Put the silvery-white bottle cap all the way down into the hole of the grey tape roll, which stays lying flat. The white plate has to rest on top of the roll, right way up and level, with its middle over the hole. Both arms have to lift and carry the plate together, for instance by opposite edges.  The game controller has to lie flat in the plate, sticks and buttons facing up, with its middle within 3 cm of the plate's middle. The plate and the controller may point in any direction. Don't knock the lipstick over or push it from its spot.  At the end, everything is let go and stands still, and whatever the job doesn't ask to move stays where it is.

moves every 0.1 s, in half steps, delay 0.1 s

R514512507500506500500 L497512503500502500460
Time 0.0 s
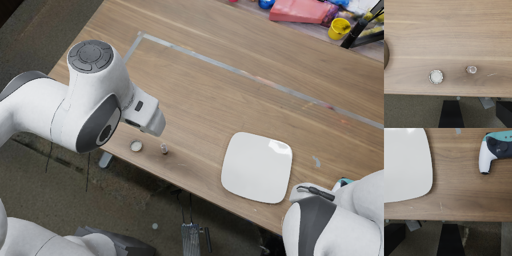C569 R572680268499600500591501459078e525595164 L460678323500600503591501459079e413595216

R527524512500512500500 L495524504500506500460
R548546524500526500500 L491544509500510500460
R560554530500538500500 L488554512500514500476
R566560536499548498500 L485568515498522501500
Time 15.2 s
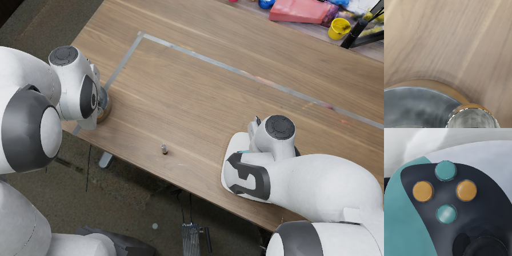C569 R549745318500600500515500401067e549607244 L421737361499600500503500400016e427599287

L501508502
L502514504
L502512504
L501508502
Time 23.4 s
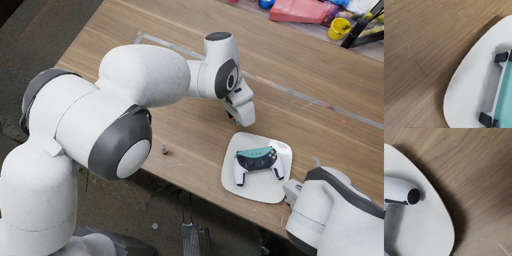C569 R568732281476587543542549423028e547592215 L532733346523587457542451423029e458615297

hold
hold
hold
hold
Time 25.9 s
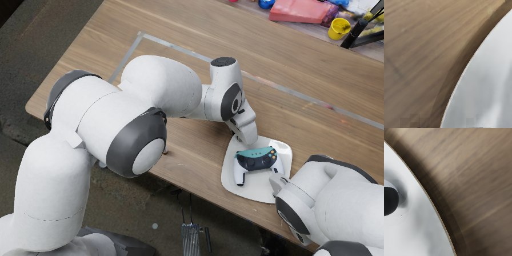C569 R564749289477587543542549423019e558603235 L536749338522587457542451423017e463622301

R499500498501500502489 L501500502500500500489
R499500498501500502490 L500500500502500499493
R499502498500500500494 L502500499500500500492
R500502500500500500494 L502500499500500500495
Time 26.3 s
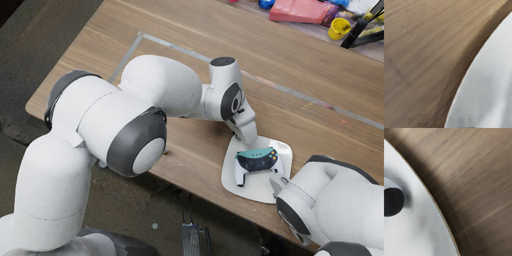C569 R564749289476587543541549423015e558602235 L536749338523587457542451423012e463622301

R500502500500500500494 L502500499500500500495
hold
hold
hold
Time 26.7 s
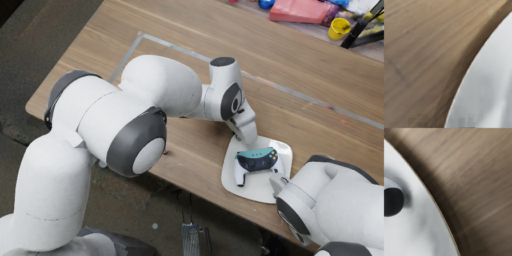C569 R564749289477587543542549423015e558602235 L536749338523587457542451423012e463622301

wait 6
R500486500 L500484500
R500470500 L500468500
R496442502 L498442501
R493426503 L494426501
R474418510 L473418508
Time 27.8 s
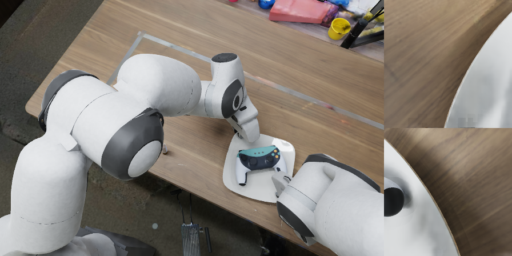C569 R564740289477587543541549423015e553598228 L537740339523587457542452423012e461617298

R458416514 L457416512
R425436529 L424436525
R407458537 L404460534500498500490
R397488544497496499490 L389490536
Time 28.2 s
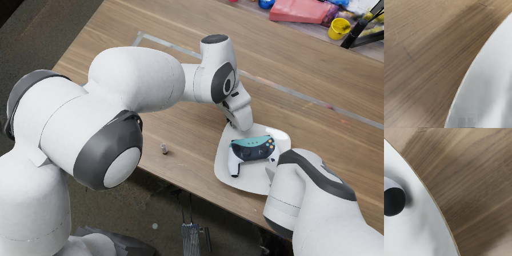C569 R554728293476587543541549423015e544592218 L527728342522588457542452423012e454610293

R402496546499494498490 L392496537500494500490
R407498546502494499490 L395494536502494499490
R407498546502492499490 L393492535501494497490
R409496547500492500490 L392494533499492498490
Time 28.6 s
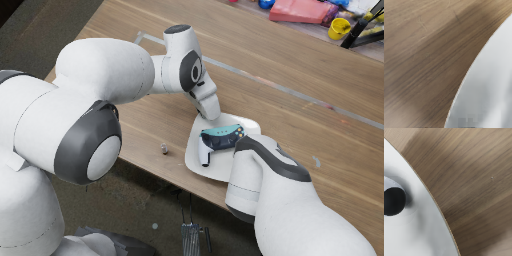C569 R534728301475587542545549425015e540594223 L505728350524588458546452425013e446606292

R409496547500490500490 L391494531499490498490
R411496546500490500490 L393494530500490500490
R412496548502490499490 L393492530502490499490
R412496548502490499490 L393492530500490500490
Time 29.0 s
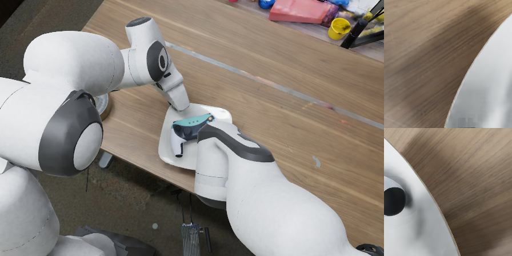C569 R515728310472587539550549428015e538598231 L482728357527588460551452429012e439604292

R412496548502488499490 L391494531499490498490
R411496551500488500490 L390494529499490498490
R411496551500488500490 L393494530501490497490
R410496549500490500490 L393494530500488500490
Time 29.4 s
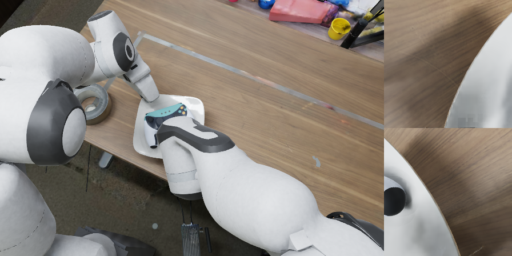C569 R497728320468587537556549433015e535603239 L460728363531588463557452433012e433604293

R410496549500488500490 L394494528500488500490
R409496552500488500490 L393494530499490498490
R409496552500488500490 L393496530499490498490
R409496552500490500490 L394496532499492498490
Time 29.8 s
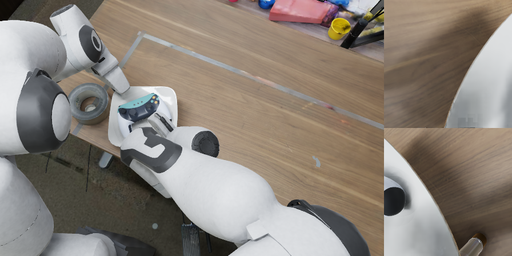C569 R478728329465587534562549438015e525607243 L438728370534588466563452438012e426605296

R407496552500490500490 L394494532500492500490
R406496551500492500490 L392492533499492498490
R404496550500492500490 L392494533499492498490
R409496547500494500490 L400494531
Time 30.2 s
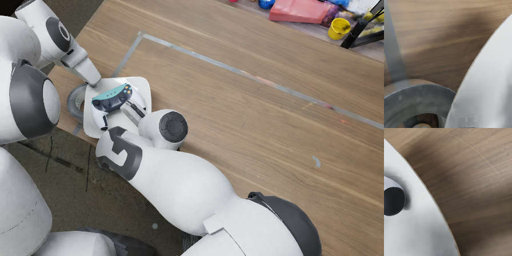C569 R459728339463587532566549442015e513614246 L416728376536588468567452443012e420609300

R415494545500494500490 L406494531500496500490
R428494539 L420494527
R434496534 L429496523
R446500526 L443500519499500498490
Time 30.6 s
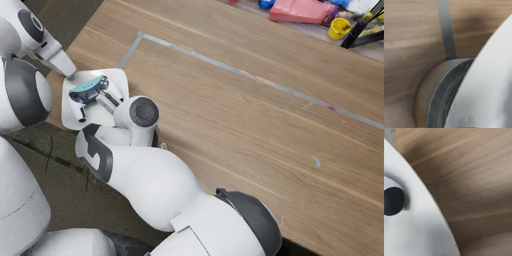C569 R442728347462587531568549445015e503622248 L398728383537588469569452445012e414615305

R456502524 L452502515
R472504517498498501490 L468504508
R485506511 L482506504
R495502504 L493502499
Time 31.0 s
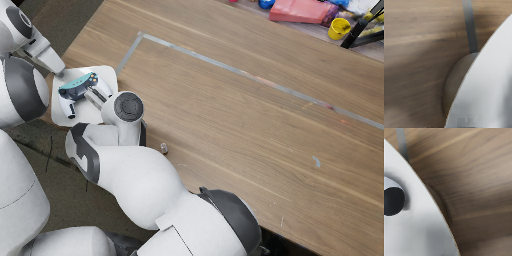C569 R434730350462587530568548445015e498627250 L390730386537588469569452446012e410620308

R497496503 L497496497
R497492503 L496492495
R497492503 L496492495
R496492502 L496492495
R496492502 L496492495
R498494501 L498494496
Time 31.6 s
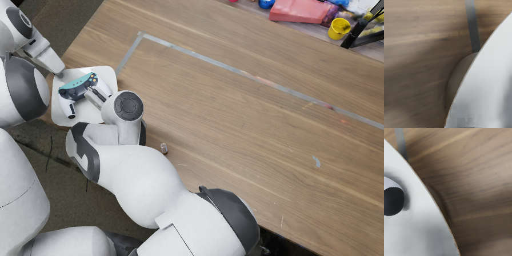C569 R434731350462588530568548445015e498628250 L389730386537588469569452445012e410620309

L500498496
hold
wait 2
R501510502 L501510497
R501520502 L501522497
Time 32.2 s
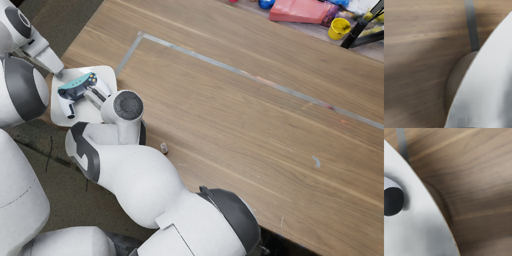C569 R434730350462588530568548445015e498628250 L389730386537588469568452445012e410620309

R499526503 L501528497
R499524503 L500526500
R497514503 L500516500
R500510504 L500512500
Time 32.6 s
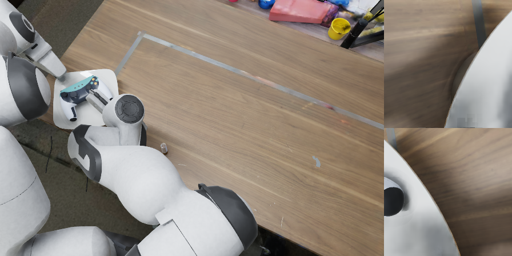C569 R434735350462588529568548445015e498631252 L389735385537588469568452445012e409622310

R500504504 L500506500
hold
hold
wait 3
R499500503503502501519 L500502500500500500522
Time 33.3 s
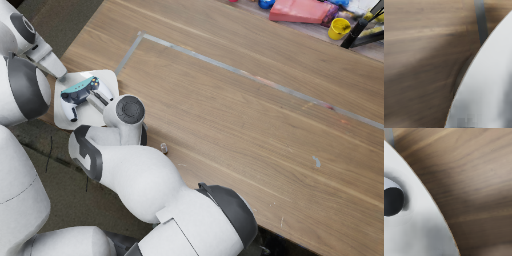C569 R434736350462588530568548445015e498631252 L389736385537588469568452445012e409623310

R499500503503502501519 L500502500500500500522
R499502503502500499518 L500502500500500500521
R499504498 L496502502
hold
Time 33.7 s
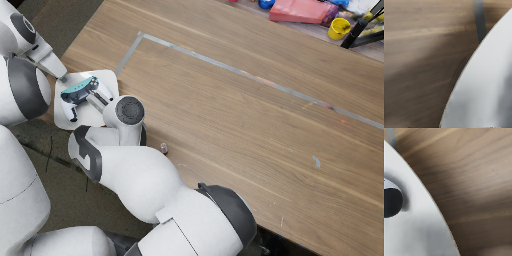C569 R434736351462587530568549445035e498632252 L390736385538587469568451445035e409623310

hold
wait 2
R507482492 L493482508
R516464486 L486464513
R527438477 L474438520
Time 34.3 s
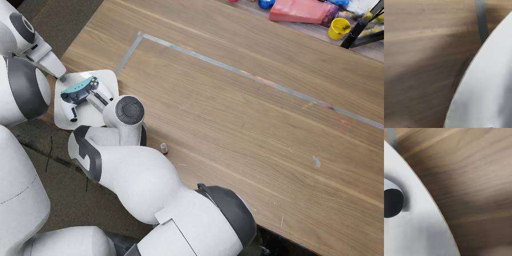C569 R434735350462587531568548446033e498630251 L389735386537588470568452445035e409623310

R533428472 L469426523
R532434473 L470432522
R527444477 L475444518
R517466484 L485464511
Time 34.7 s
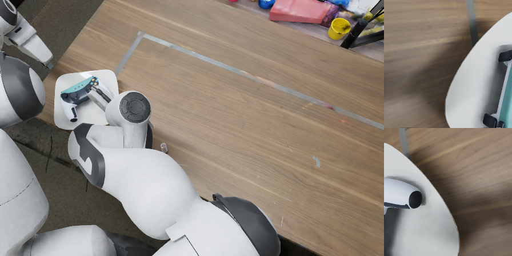C569 R440721346462587531568549445033e503618245 L383721391537588470568452445035e407621309

R513478490 L489474509
R506492495 L495488504
R503498497 L499496503
R499500498
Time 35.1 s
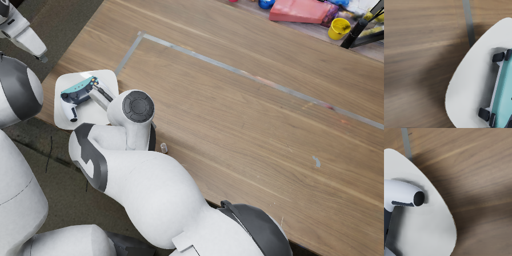C569 R442717344462587531568549445033e505614242 L381716392537588470568452445035e407621309

hold
hold
hold
hold
hold
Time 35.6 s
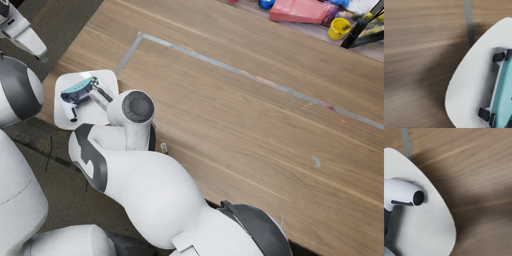C569 R442717344462587531568548446033e505614242 L381717392537588469568452445035e407622309

hold
hold
hold
hold
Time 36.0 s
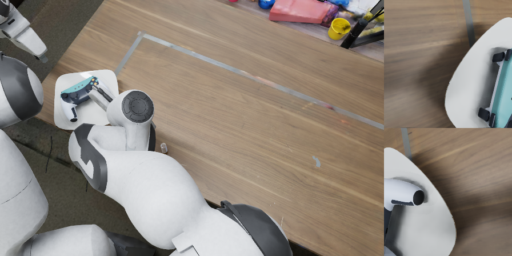C569 R442717344462588530569548446033e505614242 L381717392537588469568452445035e407622309

hold
hold
hold
hold
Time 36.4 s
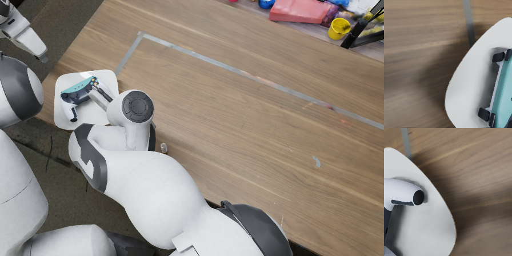C569 R442717344462588530569548446033e505614242 L381717392537588469568452445035e407622309

hold
hold
hold
hold
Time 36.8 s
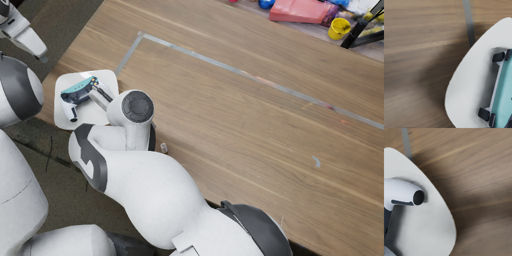C569 R442717344462588530569548446033e505614242 L381717392537588469568452445035e407622309

done
